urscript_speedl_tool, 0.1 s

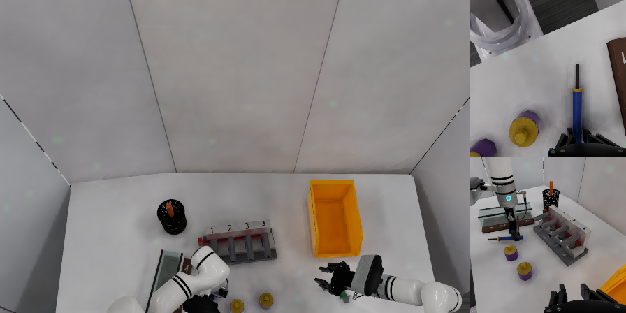R 241 1210 291, -64 70 31, 44 0 90, 30. L -62 1338 271, 0 100 0, -93 0 36, 13. Camera 1359, 0 88 48, 100 0 0

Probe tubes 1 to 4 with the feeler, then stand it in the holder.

speedl(in_tool([0.000, 0.000, 0.000, 0.00, 0.00, 0.00]), a=5) # right
rq_move(131) # right
speedl(in_tool([0.001, 0.005, -0.176, 0.00, 0.00, 0.00]), a=5) # left
rq_move(255) # left
